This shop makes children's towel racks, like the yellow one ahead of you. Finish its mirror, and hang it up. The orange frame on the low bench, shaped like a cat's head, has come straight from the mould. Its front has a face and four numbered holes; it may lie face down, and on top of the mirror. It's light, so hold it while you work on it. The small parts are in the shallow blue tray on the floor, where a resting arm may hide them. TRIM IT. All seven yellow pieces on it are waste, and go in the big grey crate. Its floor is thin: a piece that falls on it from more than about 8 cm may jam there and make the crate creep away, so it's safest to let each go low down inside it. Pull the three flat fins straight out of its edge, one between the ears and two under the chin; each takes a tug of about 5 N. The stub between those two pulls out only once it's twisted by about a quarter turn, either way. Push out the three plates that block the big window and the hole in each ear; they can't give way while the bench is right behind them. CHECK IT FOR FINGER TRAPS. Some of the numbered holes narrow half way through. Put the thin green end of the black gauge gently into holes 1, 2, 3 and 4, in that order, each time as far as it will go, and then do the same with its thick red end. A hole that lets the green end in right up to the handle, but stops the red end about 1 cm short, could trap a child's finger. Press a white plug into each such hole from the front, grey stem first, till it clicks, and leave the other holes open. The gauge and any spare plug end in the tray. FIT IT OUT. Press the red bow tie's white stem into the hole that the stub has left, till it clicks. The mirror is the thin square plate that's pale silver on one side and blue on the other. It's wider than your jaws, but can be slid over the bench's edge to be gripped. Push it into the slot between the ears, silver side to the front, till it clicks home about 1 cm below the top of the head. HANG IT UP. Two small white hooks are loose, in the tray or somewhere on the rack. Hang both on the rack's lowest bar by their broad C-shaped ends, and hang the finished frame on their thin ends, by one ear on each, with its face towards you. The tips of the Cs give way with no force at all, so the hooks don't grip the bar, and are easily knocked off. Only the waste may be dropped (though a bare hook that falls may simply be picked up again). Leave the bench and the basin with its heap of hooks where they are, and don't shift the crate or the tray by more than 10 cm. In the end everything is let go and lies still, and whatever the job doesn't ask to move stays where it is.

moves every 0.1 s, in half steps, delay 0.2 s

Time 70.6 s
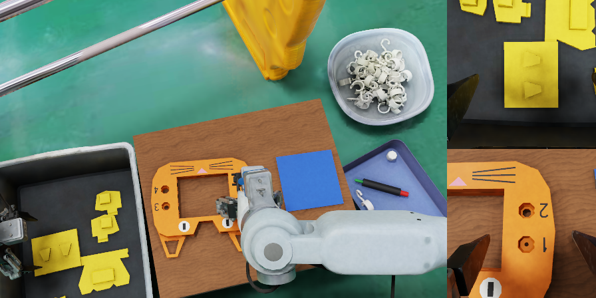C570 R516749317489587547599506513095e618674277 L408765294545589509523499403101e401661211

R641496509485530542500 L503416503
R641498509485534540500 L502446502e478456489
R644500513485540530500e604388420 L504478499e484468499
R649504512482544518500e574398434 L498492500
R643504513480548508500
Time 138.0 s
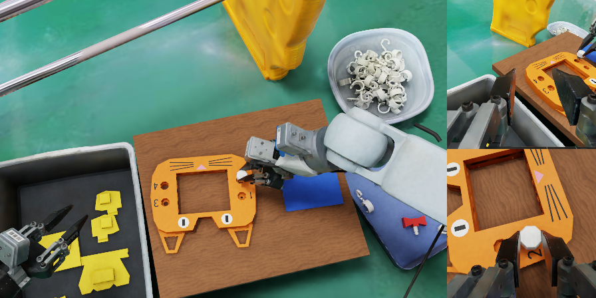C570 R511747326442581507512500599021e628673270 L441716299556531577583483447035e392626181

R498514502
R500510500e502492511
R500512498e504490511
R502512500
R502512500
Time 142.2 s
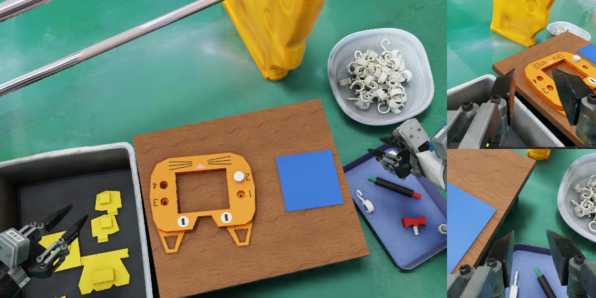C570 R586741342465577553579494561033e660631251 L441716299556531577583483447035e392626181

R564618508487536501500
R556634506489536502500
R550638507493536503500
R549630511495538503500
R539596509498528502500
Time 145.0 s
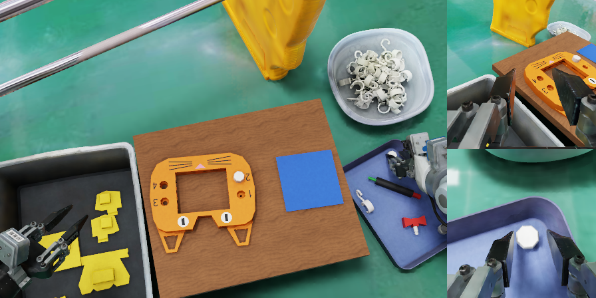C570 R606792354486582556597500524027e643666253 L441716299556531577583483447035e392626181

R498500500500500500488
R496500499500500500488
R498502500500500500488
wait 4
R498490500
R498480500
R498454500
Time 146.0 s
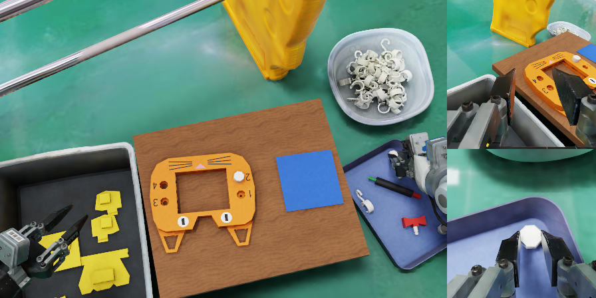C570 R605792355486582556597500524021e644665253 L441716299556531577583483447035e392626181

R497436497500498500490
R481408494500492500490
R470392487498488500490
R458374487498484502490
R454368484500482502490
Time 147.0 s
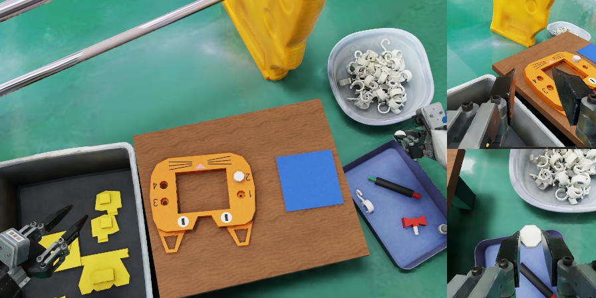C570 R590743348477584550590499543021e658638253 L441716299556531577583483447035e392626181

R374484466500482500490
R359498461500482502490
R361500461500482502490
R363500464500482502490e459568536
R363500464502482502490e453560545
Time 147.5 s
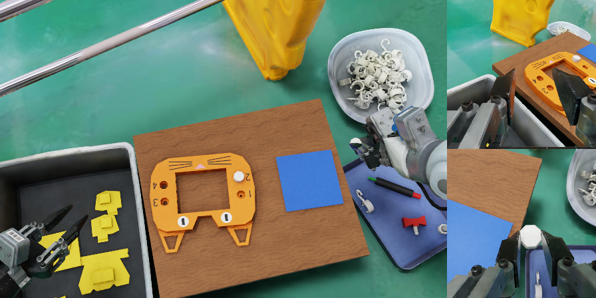C570 R563741340471584546583499555021e653647256 L441716299556531577583483447035e392626181

R363500464502480502490
R362502459502480502490
R365500462502482502490
R367500462500482502490e432540569
R368502465500482502490e427528580
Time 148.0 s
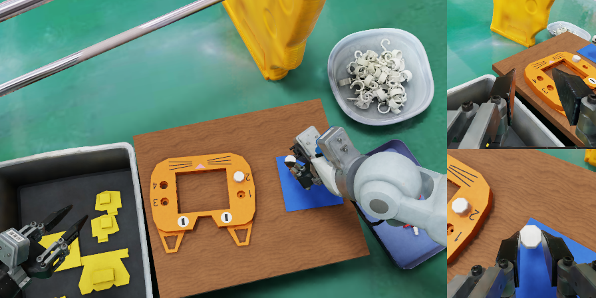C570 R529742330462583541574500568021e639663266 L441716299556531577583483447035e392626181

R370502467502482500490
R369504463502482500490
R369506463502482500490
R372506466502482500490e400516564
R374506466502482500490e397510559
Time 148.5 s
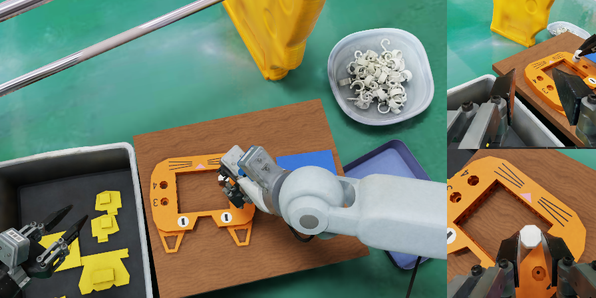C570 R495742321455582535563501578021e619672280 L441716299556531577583483447035e392626181

R399512476502486500490
R420520480500490500490
R461522491e457484536
R484518497e479470540
R504510509
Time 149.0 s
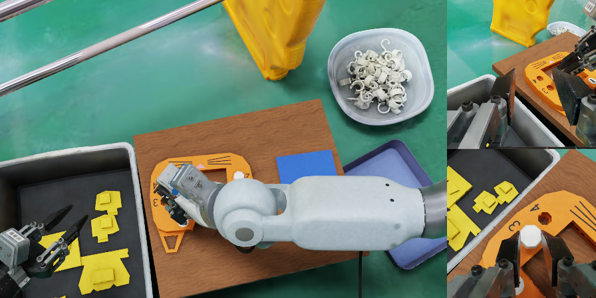C570 R471745313450582530554502584021e600675290 L441716299556531577583483447035e392626181

R503504505
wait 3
R500504498
R501508496
R503514497e492476525
R500518498e489468532
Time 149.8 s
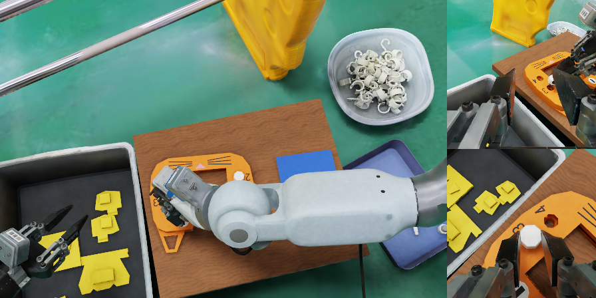C570 R472747314451582531554501584021e598671295 L441716299556531577583483447035e392626181

R503510505
R502508502
R500510498e489478522
R500510500e488470528
R503508503
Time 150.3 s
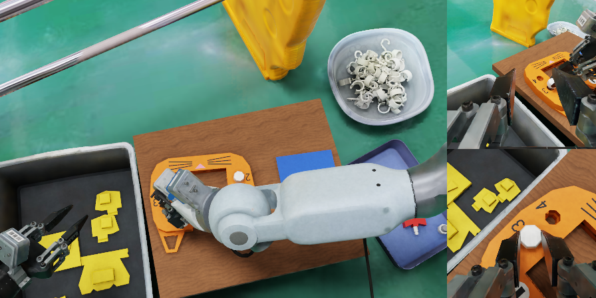C570 R472750314451582530554501584021e597667299 L441716299556531577583483447035e392626181

R502508502
R502508500
R502508500e490482516
R502508500e487478520
R502510500
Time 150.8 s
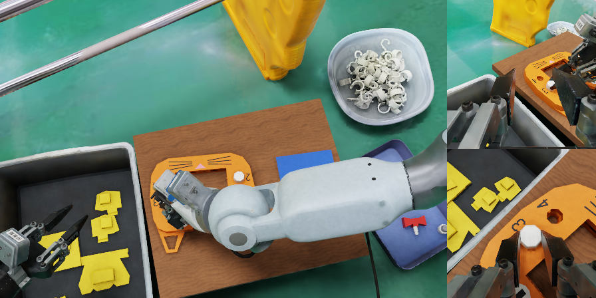C570 R472751314451582531554501584021e595664302 L441716299556531577583483447035e392626181

R504510499
R504512499
R500500500
R500500500500500500490
hold
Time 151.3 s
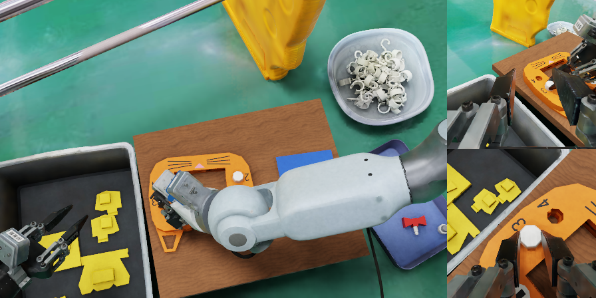C570 R471751314451581531554501584021e593662304 L441716299556531577583483447035e392626181

hold
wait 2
R502502498500500500514
R502502498500500500514
R500502500500500500511
R500500500
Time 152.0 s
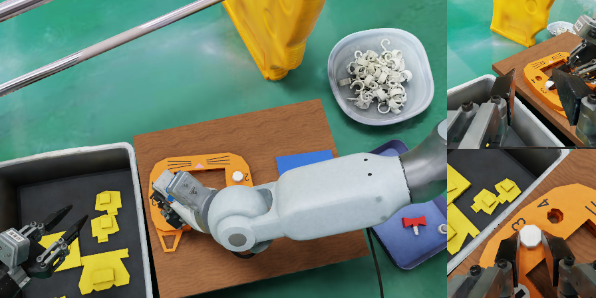C570 R471752314451581531554501584031e594662304 L441716299556531577583483447035e392626181

hold
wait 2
R505488495
R512478490
R538464488500500500491
R559452491500500500491
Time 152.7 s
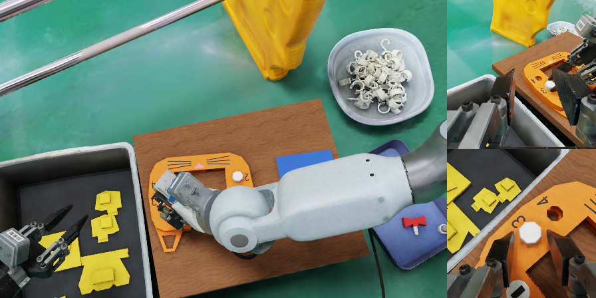C570 R473750313451581531554501584034e598660304 L441716299556531577583483447035e392626181

R594464500500498500493e588444501
R615478509e604434492
R635494518503496497500 Le507510487
R634496515503496497500 Le507510485
R633496517503494495500
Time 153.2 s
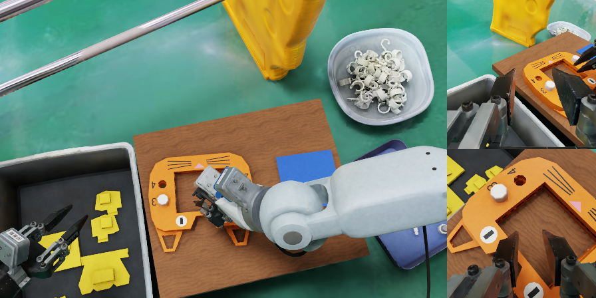C570 R500744315450581531552500585025e620647300 L441716299556531577583483447035e392627180

R635498518503492495500
R637498520506486491500
R639500520508484490500
R638498522511478486500
R638498522512474484500
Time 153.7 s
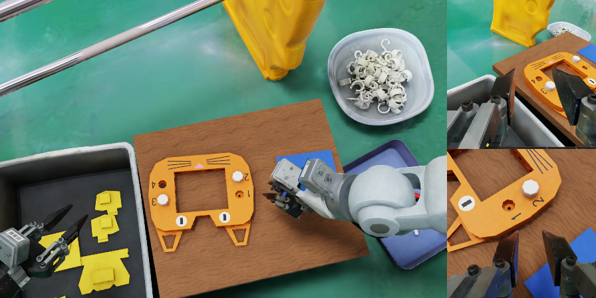C570 R531744319452582529543493590025e642632287 L441716299556531577583483447035e393628179

R640498525515468481500
R641500527517462479500e551458419 Le504506491
R641500527518452475500e542468423 L508488512504494501495e507510485
R643500530520448474500 L514474528508486502495
R636500532523440472500 L537442555518474502500
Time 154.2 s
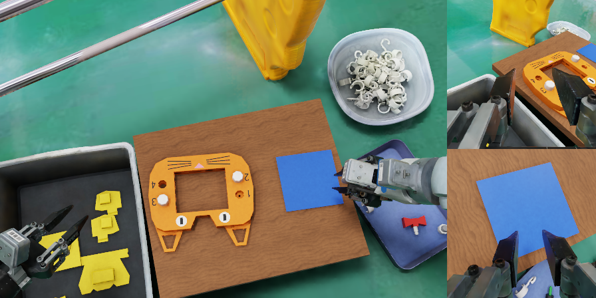C570 R565744322457587524506476597025e655619270 L441716300554531578584484448034e394630177

R631502529523434470500 L553418575524464503500
R593522525523428470500 L569400587529460500500
R561544522521426470500 L572392592533460501500
R514568511517420471500 L572392594533458501500
R490582508516418473500 L569390595531458501500
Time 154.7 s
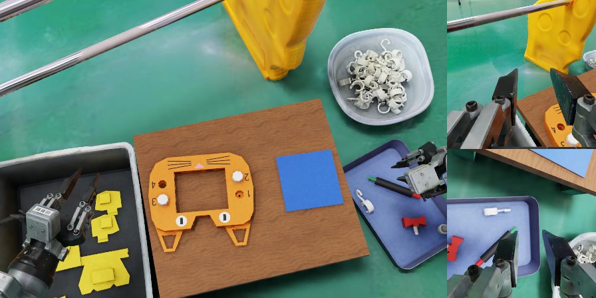C570 R591748327467593518441465573025e657617265 L450700318524517596597497476031e405647173

R477582501511416478500e456542580 L569390595531458501500
R482578500509416477500e454544570 L567392595530458503500
R484574507509416479500 L567396595528458502500
R478574505508414481500 L563402596526456502500e666618639
R485572505509418479500 L562408591526458502500e656582655
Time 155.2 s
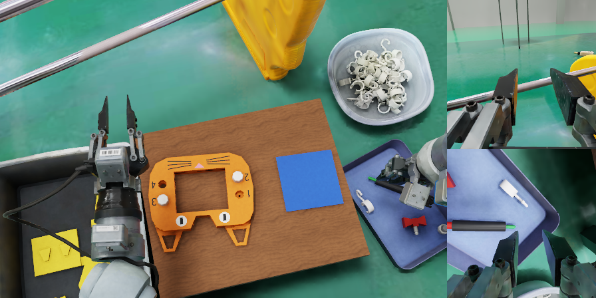C570 R587767328478597507403477504025e647625283 L465675341484492598599503516031e435685187

R485570501507422479500 L562416590524460503500
R488550499505444487500 L546442570516470503500
R494532501502464492500 L534464549510482502500e532498603
R502516500501484496500 L511486523503492503500e491494557
R498506502 L510492510
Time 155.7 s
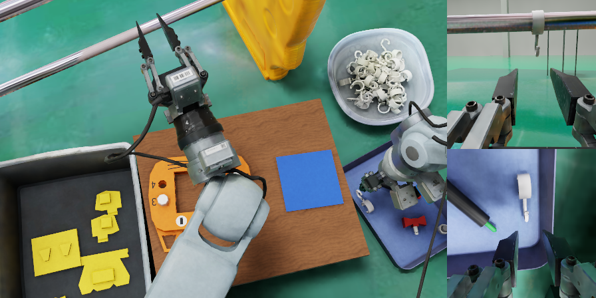C570 R585781329489599503415492447025e634631296 L476657359455475586589499546031e464700216

hold
hold
hold
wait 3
L496498509498500498483
L490496518497500497483
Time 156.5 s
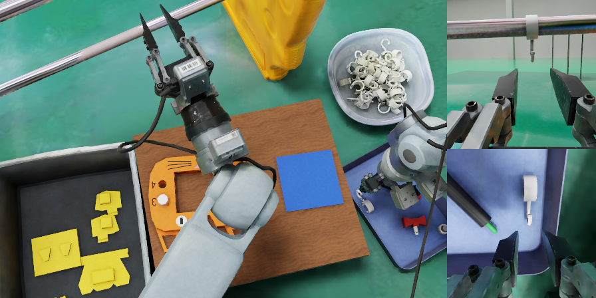C570 R584782330489599503416493446025e633632297 L477656360455474586589501546031e462699223

L482488537493500494488e473488547
L476486546491500494500e466482562
L482478533
L486486526498498498500
L486494528e473484539
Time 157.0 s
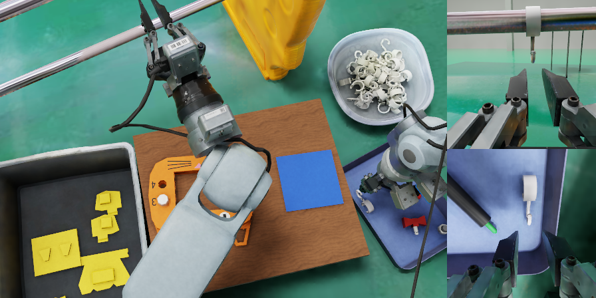C570 R584782330489599503416493446025e633632297 L473654368455480587589499546015e458697230

L489490524498500498500e462480541
L490486518
L495492515
L493496513
L491496512e470482526
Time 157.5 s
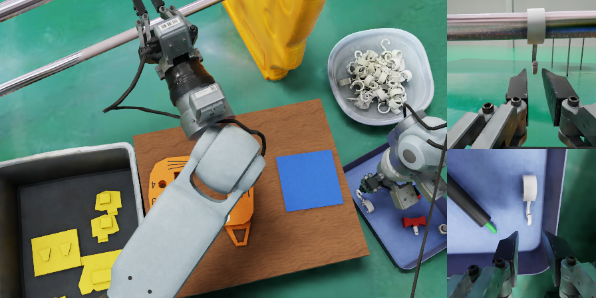C570 R584782330489599503416493446025e633632297 L471653373455482587589499546015e453694237

L491494514e464480531
L495488515
L500494508
L499498506
L496496507e480486518
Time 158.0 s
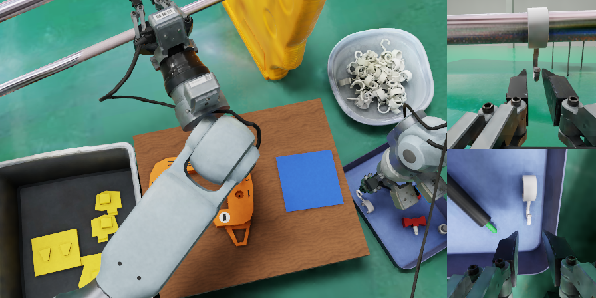C570 R584782330489599503416493446025e633632297 L469653376454482587589499546015e449691242

L499496506e480486518
L500492502
L502496498
hold
hold
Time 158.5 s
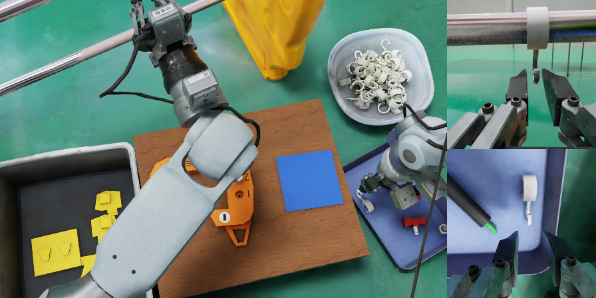C570 R584782330489599503416493446025e633632297 L469653377455482587589499546015e447689244

L500498500500500500495
L500498500500500500495
L500498500500500500495
L500498500500500500495
L500498500500500500495
L500498500500500500495
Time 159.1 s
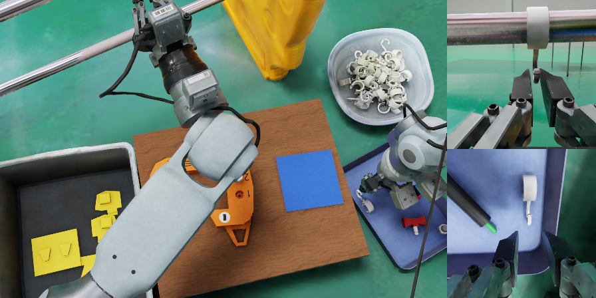C570 R584782330489599503416493446025e633632297 L469653377455483587589499546007e447689244

hold
hold
hold
L500500500500500500508
hold
hold
hold
L500500500500500500490
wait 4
L501500496
L503500495
L507502487
L510506482
L513508480e491498496
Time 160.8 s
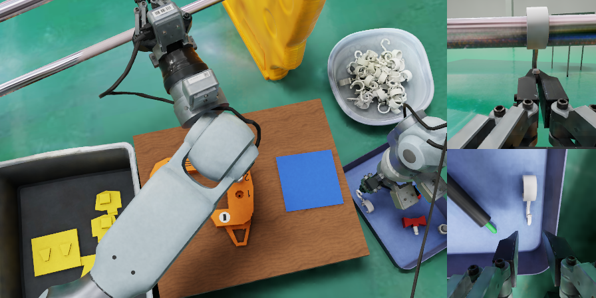C570 R584782330489599503416493446025e633632297 L469652376454482587589499546004e446689243

L511508478e491498496
L514510472
L516514467
L494550470498500498497
L473578474495500497497
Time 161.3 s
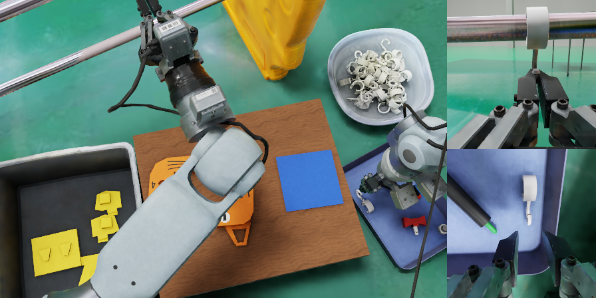C570 R584782330489599503416493446025e633632297 L472654369454482587589499546004e444690239

L449612481490500498497
L437626488490500498497
L426634490490498498497e483508437
L428634490488498497497e491508441
L427638488489498495497
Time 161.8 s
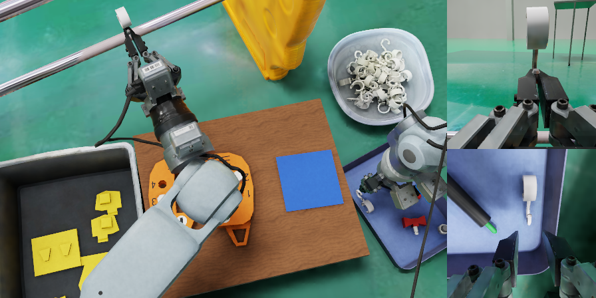C570 R584782330489599503416493446025e633632297 L459682365454489588589499546004e438691227

L425634488488498497497
L427632488488498497497
L431626489490500498497
L446594492492500500497e507506479
L461566493494498501497e512506484
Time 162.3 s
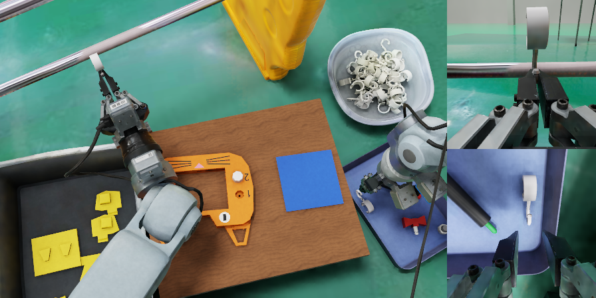C570 R584782330489599503416493446025e633632297 L444710363454497589589499546003e436692219

L482530496
L495512497
hold
hold
hold
